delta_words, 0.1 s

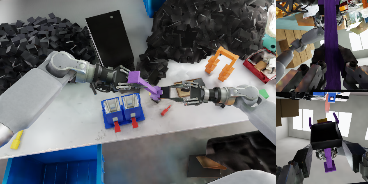R 136 674 380, -100 0 7, -7 20 -98, 49. L 29 591 368, 94 34 -4, 13 -25 96, 18. Camera 941, 0 87 49, 100 0 0

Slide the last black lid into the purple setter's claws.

R left 8 down 5 near 4 tipaway 2 cw 3 tipright 2 close 14 L right 1 down 1 near 1 tipaway 0 close 15
